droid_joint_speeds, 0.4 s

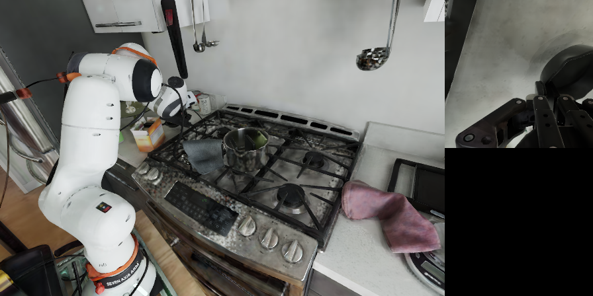R joints 23 30 24 -107 28 168 -19, 539 542 51, 22 57 -79, -60 72 36, 7. Camera 53 -485 583, 49 67 -56, 76 -64 -10

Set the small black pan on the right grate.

[0.00, 0.00, 0.00, 0.01, 0.00, -0.01, -0.02, 1.00]
